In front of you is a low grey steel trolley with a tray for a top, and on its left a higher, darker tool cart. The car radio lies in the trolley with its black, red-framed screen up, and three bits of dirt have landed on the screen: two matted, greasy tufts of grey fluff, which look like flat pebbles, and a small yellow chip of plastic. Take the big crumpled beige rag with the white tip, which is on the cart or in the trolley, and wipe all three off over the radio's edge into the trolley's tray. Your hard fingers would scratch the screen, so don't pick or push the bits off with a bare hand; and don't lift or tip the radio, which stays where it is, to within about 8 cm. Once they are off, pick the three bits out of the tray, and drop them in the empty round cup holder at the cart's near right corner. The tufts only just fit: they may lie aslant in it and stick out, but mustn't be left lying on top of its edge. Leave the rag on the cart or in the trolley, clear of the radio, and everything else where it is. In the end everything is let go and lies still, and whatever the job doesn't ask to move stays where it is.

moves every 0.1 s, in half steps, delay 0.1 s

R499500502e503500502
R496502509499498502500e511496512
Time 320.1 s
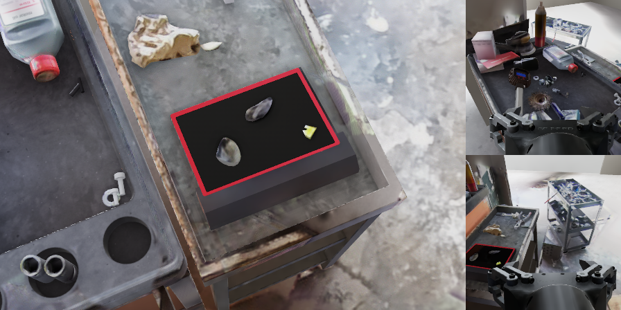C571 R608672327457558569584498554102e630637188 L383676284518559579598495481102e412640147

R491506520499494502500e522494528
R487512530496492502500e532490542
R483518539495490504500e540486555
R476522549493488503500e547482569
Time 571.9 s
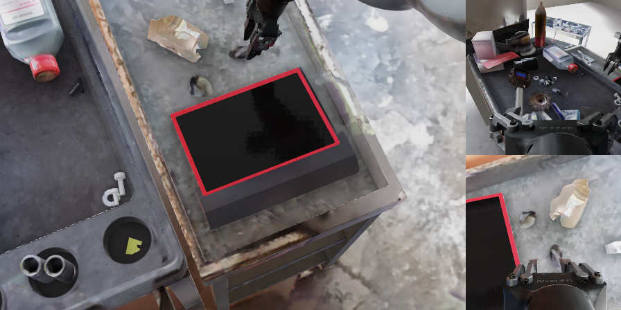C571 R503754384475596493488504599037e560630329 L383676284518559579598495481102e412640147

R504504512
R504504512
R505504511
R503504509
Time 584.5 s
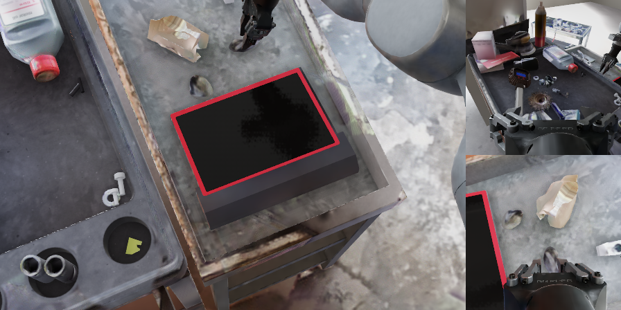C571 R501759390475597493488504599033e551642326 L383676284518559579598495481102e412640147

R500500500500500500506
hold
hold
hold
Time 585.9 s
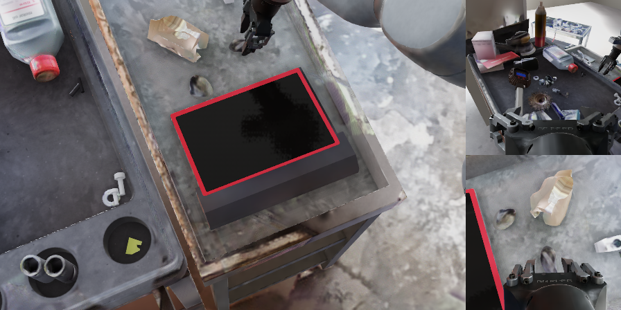C571 R501763391474597500494498600044e554640327 L383676284518559579598495481102e412640147

R502502501500498500477
R502500501501500498483
hold
hold
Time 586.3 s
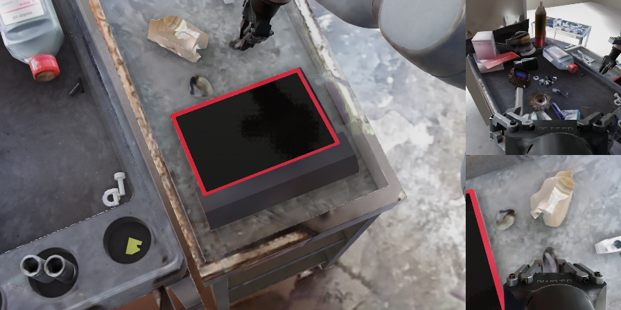C571 R500763391474597500493498600022e554640327 L383676284518559579598495481102e412640147

R506502502
R503502502
R503500495500504500500
R505500486500506500500
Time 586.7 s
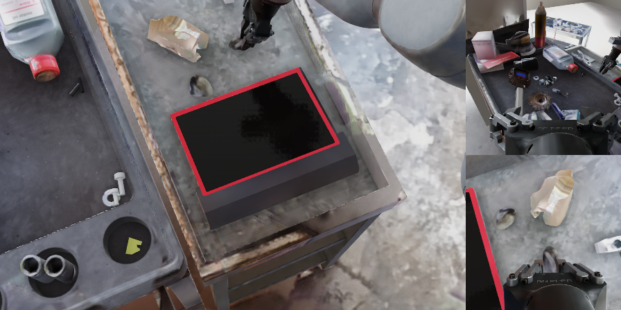C571 R501763392475597501494498600022e555640327 L383676284518559579598495481102e412640147

R505500475499512502500
R503500468497514501500
R502500465497512501500
R499502463497512501500
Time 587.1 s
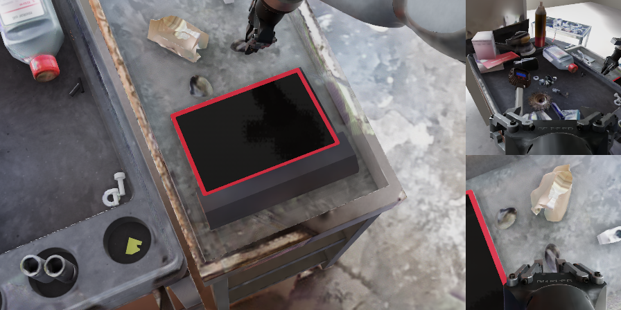C571 R503763388475597504503497600022e561635328 L383676284518559579598495481102e412640147

R502502462497512501500
R502502462497512501500
R502504465497510501500
R500504468497508501500
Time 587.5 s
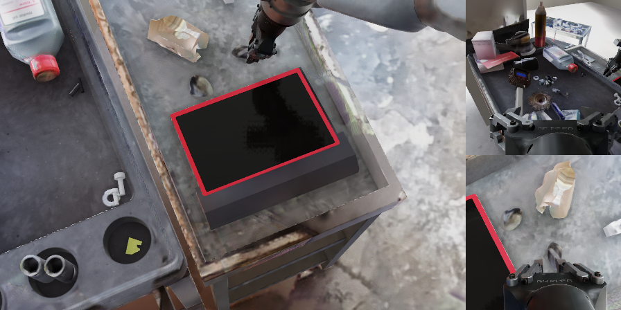C571 R504762384475597506513497599022e566632328 L383676284518559579598495481102e412640147

R499504477497504501519
R497504483497500501519e497494501
R498504489497500501514e492494502
R501504496
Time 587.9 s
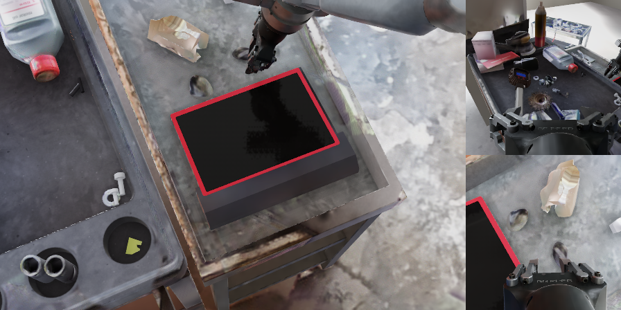C571 R504762381474597505514498599038e568630328 L383676284518559579598495481102e412640147

R501504498
R501504498
R501504498
R504492498
R504480498498498499500
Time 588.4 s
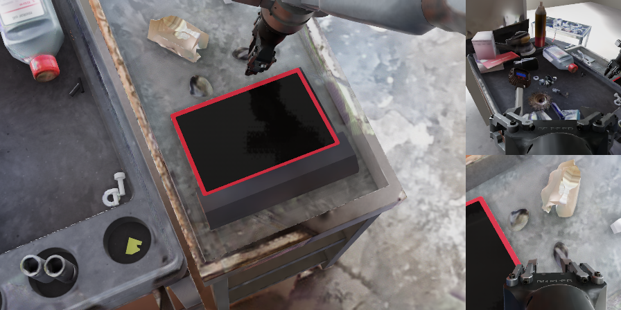C571 R504762381475597505514498599040e568629328 L383676284518559579598495481102e412640147

R506470499
R501474503
R507476500496496502500
R512476496492492502500
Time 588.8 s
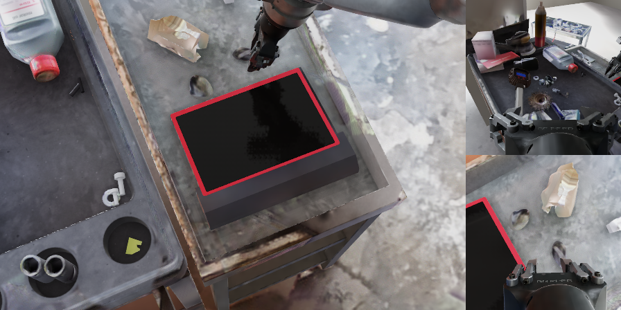C571 R505758380475597502512501599040e569626329 L383676284518559579598495481102e412640147

R517472504494494501500e494478501
R509482508
R501490503
R496496499
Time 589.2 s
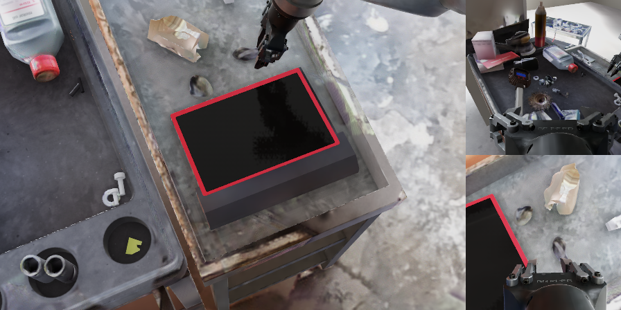C571 R507755381475597500509503600040e569624329 L383676284518559579598495481102e412640147

R496496499
R496496499
R496496499
R497496501
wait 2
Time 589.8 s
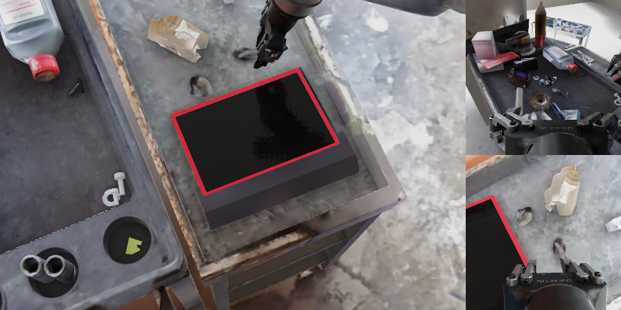C571 R507755380474597500509503600040e568624329 L383676284518559579598495481102e412640147

hold
R499500504499498502500
R499502509
R501504516501498498500
R501504513
R499502512500496500500
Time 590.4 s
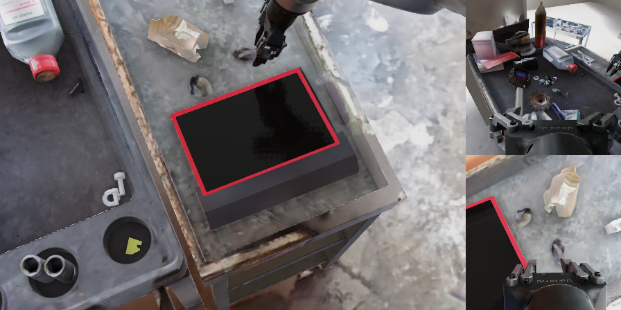C571 R506755382474597499508504600040e567625329 L383676284518559579598495481102e412640147

R502502511
R503504514
R501504513501498498500
R501502513
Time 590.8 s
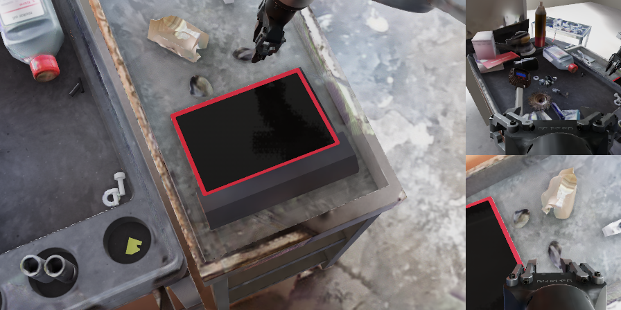C571 R506755384474596498506504600040e565626329 L383676284518559579598495481102e412640147

R501502513
R503502514500498500500
R502504511
R503502509
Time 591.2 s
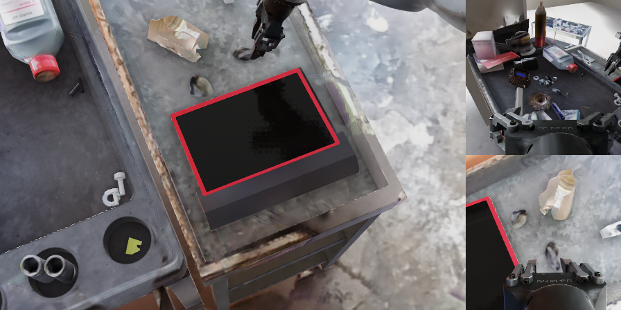C571 R505755385474596497504504600040e563628329 L383676284518559579598495481102e412640147

R504502505
R503502502
R503502502
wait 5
R497508501
R493514503500498500500
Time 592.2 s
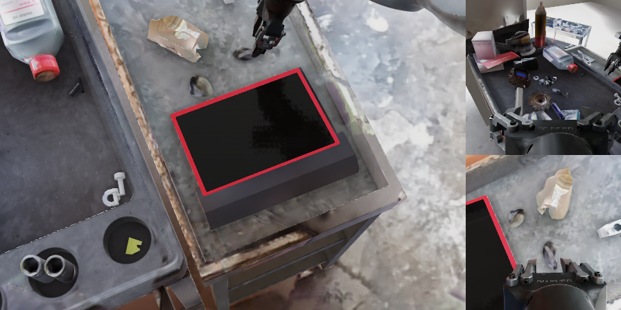C571 R506755386474597497504504600040e562629329 L383676284518559579598495481102e412640147

R492516502
R495512504
R496510502
R497510501
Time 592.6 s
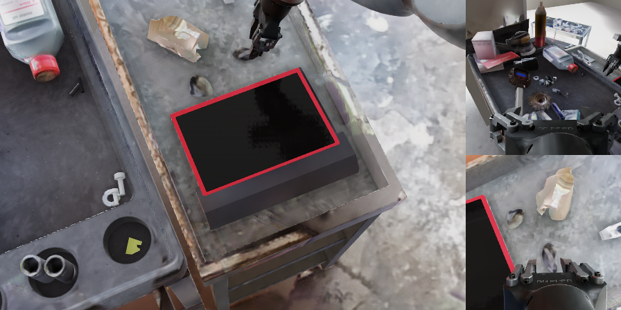C571 R505758387474597497504504600040e560632328 L383676284518559579598495481102e412640147

R496510499
R494510501
R496508499
R497508501
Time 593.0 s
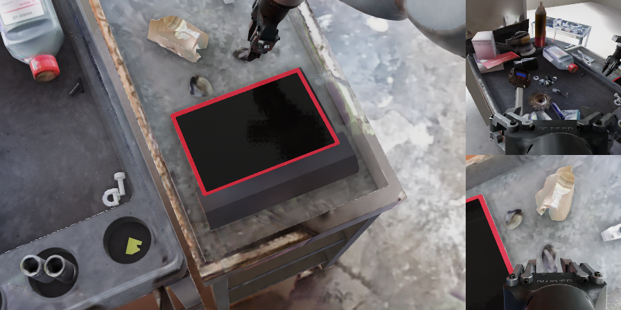C571 R504760386474597497503504600040e559634328 L383676284518559579598495481102e412640147

R499508502
R500510500
R500508500
R502508501
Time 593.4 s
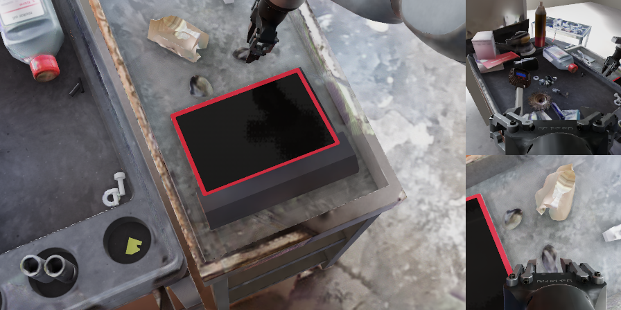C571 R504762387474597497504504600040e558635328 L383676284518559579598495481102e412640147

R500508500
R500506500
R500506500
R501506503
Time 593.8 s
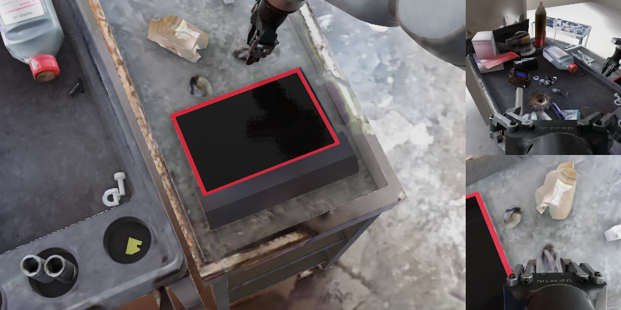C571 R504763387474597497504504600040e558637328 L383676284518559579598495481102e412640147

R500506500
R500504500
R500506500
R500506500
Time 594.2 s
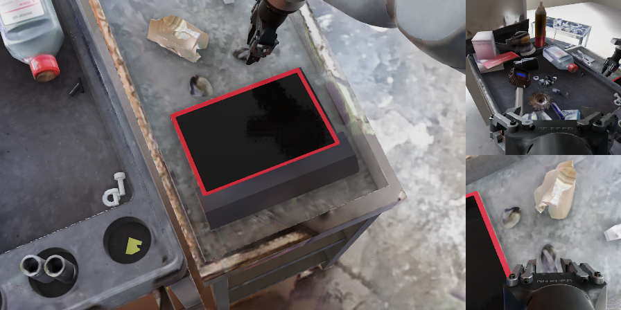C571 R504764387474596497504504600040e557637327 L383676284518559579598495481102e412640147

R501506498501500498460
R501506496501500498460
R500506490498500499471
R500506490497500501474
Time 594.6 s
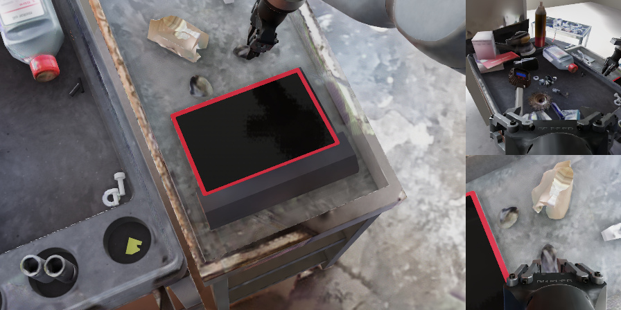C571 R504764388474597498504503600027e557637327 L383676284518559579598495481102e412640147

R500504493497500501474
R499504494498500499474
R499504494
R499504494
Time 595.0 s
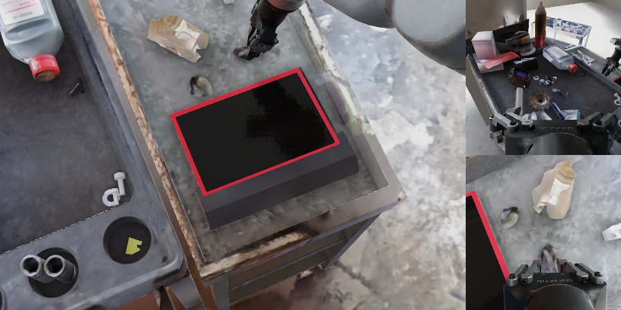C571 R504764388474597498504503600027e557637327 L383676284518559579598495481102e412640147

R501504496
R499504494
R499504494
R499504494
R501504496
R499504494
R499504494
R499504494
R499504494
R501504496
R501504496
R499502494500500500506
R499498494
R499492494
R499488497
